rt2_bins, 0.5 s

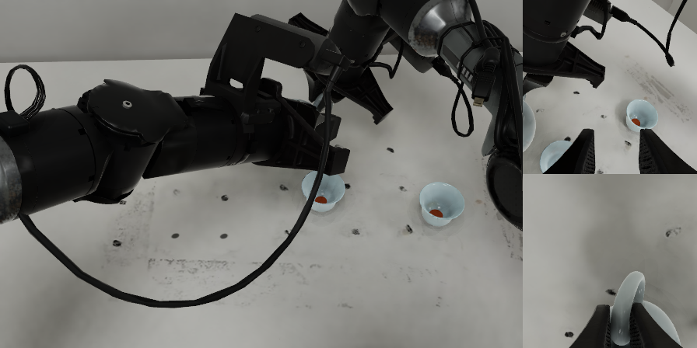R 511 -82 105, 20 19 -96, -73 -62 -28, 11. L 355 -54 238, 51 -69 -52, -69 -69 25, 25. Camera 3 0 647, 58 0 -81, -2 -100 -1

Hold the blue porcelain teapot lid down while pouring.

0 109 84 141 130 127 171 255 133 93 118 140 108 129 193
